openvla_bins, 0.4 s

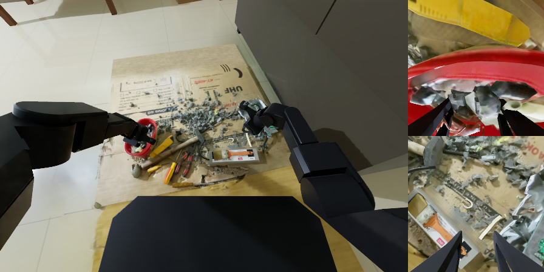R 197 -40 718, -30 23 93, 65 -66 38, 42. L -313 15 786, -1 29 96, -41 87 -27, 53. Base. Camera 745, -1 -50 -86

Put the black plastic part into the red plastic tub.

128 128 128 128 128 128 107 127 130 135 128 127 128 77 128 128 128
